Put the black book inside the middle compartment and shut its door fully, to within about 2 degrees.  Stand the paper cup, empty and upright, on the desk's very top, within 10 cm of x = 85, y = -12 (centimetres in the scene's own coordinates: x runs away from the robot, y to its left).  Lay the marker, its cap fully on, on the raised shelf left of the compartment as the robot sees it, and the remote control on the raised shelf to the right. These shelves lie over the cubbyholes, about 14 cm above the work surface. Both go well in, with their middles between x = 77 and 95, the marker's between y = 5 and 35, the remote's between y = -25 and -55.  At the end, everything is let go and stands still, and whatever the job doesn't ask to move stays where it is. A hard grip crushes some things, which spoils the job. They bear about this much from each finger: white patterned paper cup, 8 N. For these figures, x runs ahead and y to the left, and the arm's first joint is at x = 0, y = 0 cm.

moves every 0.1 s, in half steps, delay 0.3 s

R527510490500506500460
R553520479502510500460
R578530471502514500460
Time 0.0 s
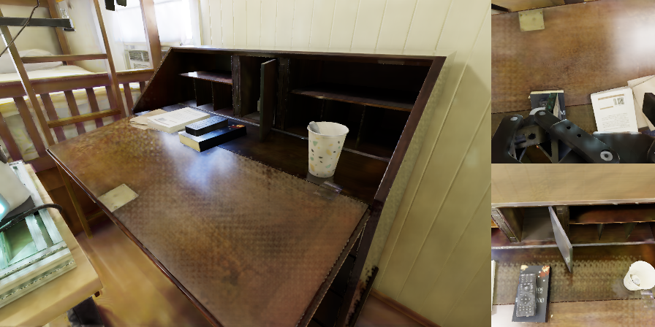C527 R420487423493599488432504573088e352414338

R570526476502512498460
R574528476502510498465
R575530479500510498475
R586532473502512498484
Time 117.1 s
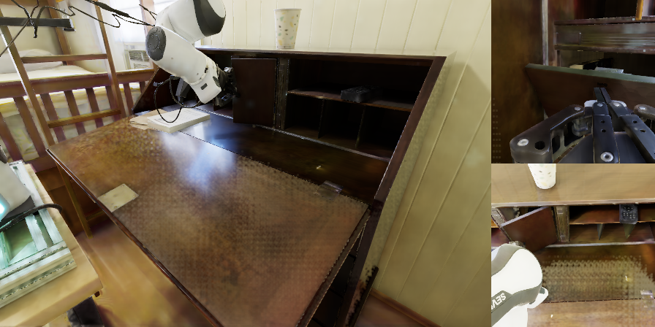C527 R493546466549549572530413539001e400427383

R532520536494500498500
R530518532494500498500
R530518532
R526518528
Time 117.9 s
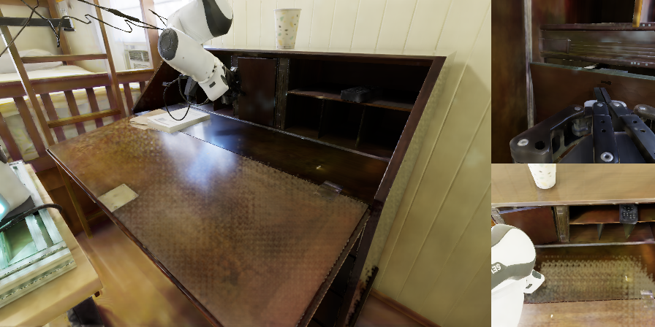C527 R497546475549549572529413540001e403431388

R525518520
R523518513
R521518511
R519518511
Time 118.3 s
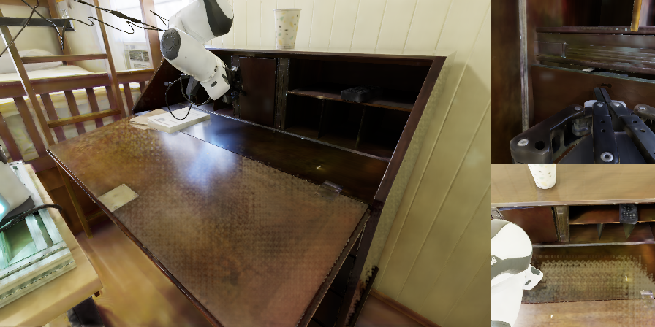C527 R498546477549549572528413540001e403432390

R519516511
R515516511
R511512509
R506508504
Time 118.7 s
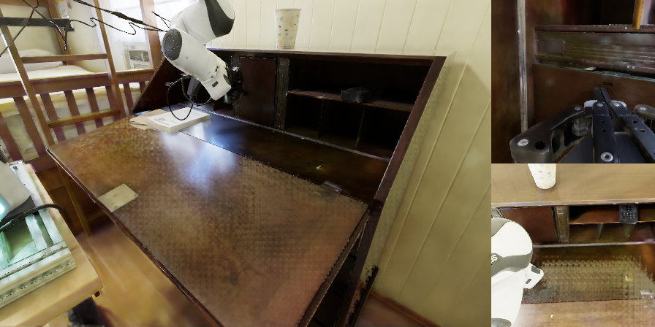C527 R499547478550550571528413541001e404433391

R504500504
R504494504
R504492506
R504492506
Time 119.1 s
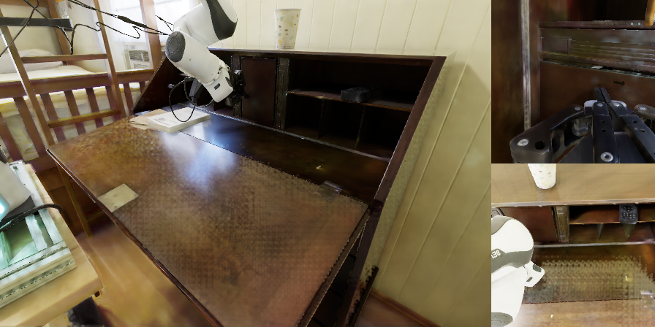C527 R500550478550551570529414542001e405435392

R504492506
R504492506
R504492506
R504492506
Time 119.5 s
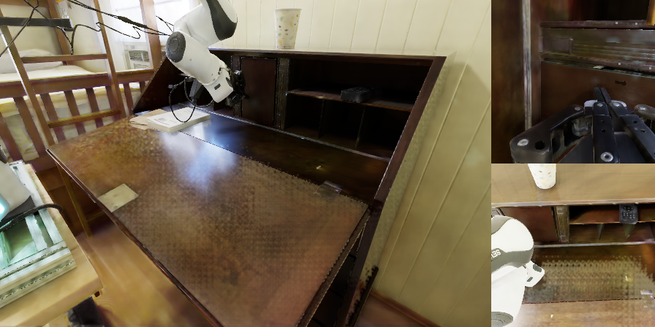C527 R500550478549551570529414542001e405435392

R504492506
R485488483
R466484462
R447476441502500498540
R432470424502500498540
R425468419502500498540
R423466421502498498540
R426468427502498498540
R432474436500498496540
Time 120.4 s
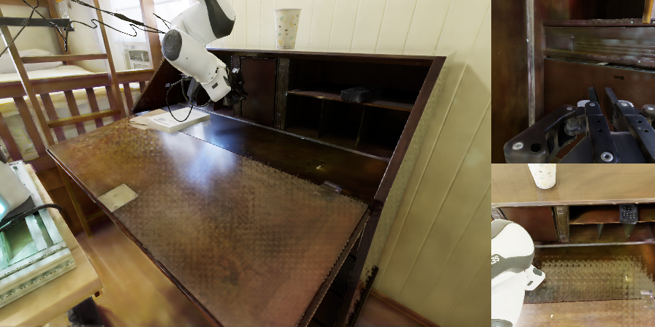C527 R498548474550551570530414542017e403432390

R437478442500498496540
R443484448500498496540
R449486453500498496531
R453488455500498496522
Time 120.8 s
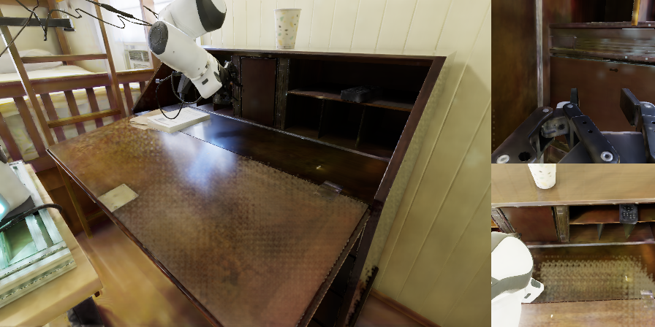C527 R493544468550551570530414541053e399427385

R455490457500498496513
R455490457500498496505
R456492459
R460494464
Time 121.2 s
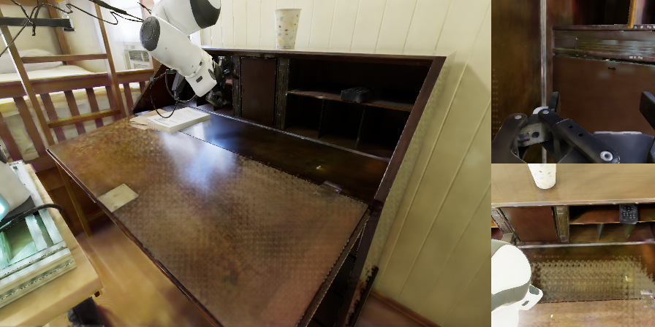C527 R490542465549551570530414541086e397424382

R464496468
R468498472
R470498472
R472502472
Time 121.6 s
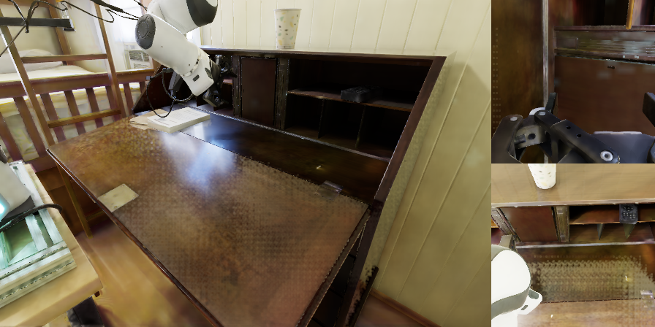C527 R488541463549551570531414541089e395423380

R474506474
R479512479
R489512487
R496510494
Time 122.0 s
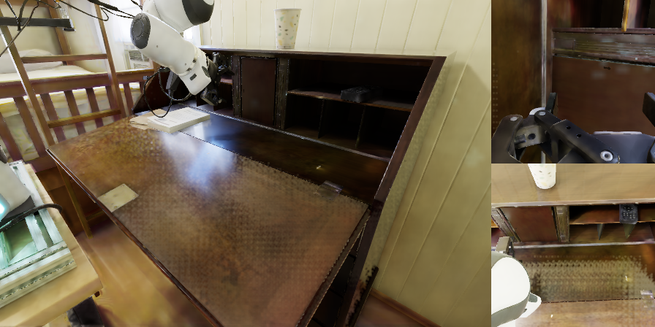C527 R486540462550550571528413541089e394422378

R502506500
R504504504
R504504504
R504504504
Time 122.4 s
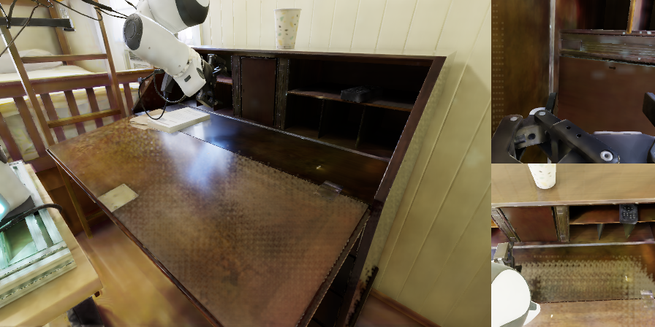C527 R484540459550550571528413541089e393421376

R504504504
R504504504
R504504504
R504504504
R504504504
R504504504
R504504504
R504504502
R504502502
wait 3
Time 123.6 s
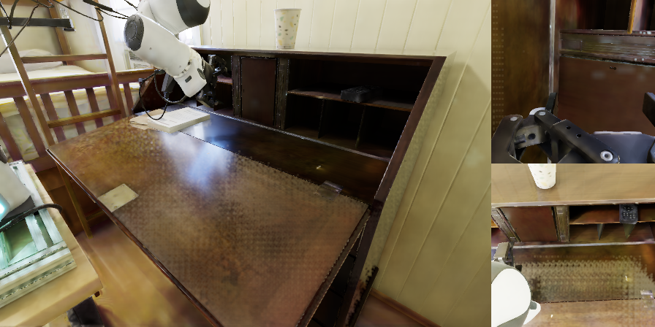C527 R484541460550550571528413541089e393421377

hold
hold
hold
hold
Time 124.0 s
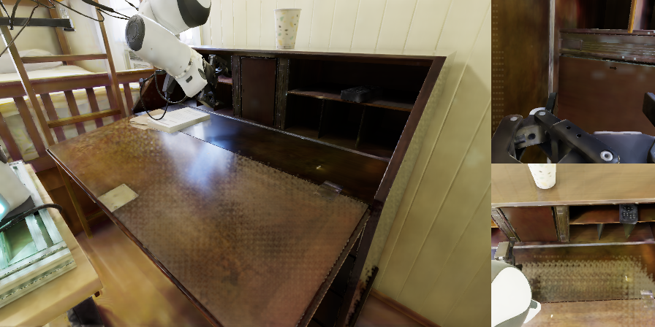C527 R484541460550550571528413541089e393421377

done
